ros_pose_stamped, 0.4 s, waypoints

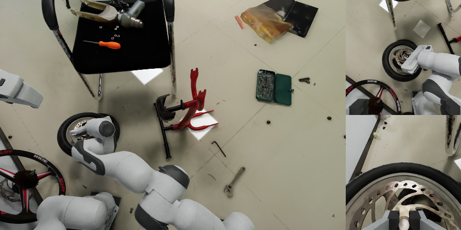R 380 451 209, 15 68 -71, 67 -60 -43, 10. L 321 476 616, 0 0 -100, 0 -100 0, 78. Camera 150 -68 1166, 37 7 -92, 19 -98 0
right_pose: {position: {x: 0.3803, y: 0.4511, z: 0.2087}, orientation: {x: -0.872, y: -0.311, z: -0.201, w: 0.320}}
right_gripper: {position: 0.0100}
left_pose: {position: {x: 0.3207, y: 0.4755, z: 0.6162}, orientation: {x: 1.000, y: 0.002, z: -0.002, w: 0.000}}
left_gripper: {position: 0.0780}

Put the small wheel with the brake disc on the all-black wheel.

right_pose: {position: {x: 0.3808, y: 0.4579, z: 0.2081}, orientation: {x: -0.867, y: -0.306, z: -0.223, w: 0.324}}
right_gripper: {position: 0.0000}
left_pose: {position: {x: 0.3207, y: 0.4755, z: 0.6161}, orientation: {x: 1.000, y: -0.001, z: -0.001, w: -0.002}}
